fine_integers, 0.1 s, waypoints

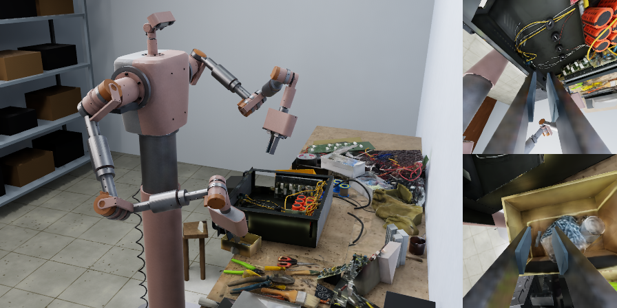R 457 -318 36, 3 43 -90, 93 -34 -13, 25. L 495 4 261, -21 -30 -93, 81 -59 1, 12. Camera 941 -1678 879, -32 88 -34, 94 34 0
45678,-31785,3625,-22965,-15509,-3860,2537,49530,405,26091,26032,13271,-4960,1225

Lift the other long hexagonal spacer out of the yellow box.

45337,-32105,10553,-22878,-14743,-5383,2556,49435,393,25773,26057,13096,-4981,1075
